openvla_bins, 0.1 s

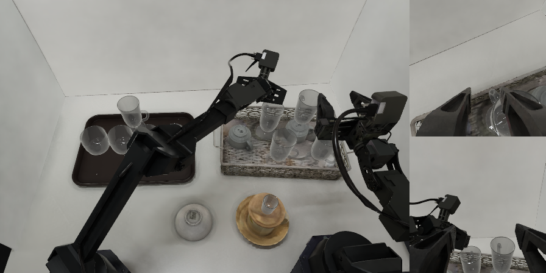R 291 -84 604, -11 -79 60, 99 -7 9, 67. L 189 -150 894, 30 -19 94, 91 35 -22, 30. Camera 832, 0 -58 -81

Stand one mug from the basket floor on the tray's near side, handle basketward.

128 128 128 128 128 128 255 128 128 128 128 128 128 116
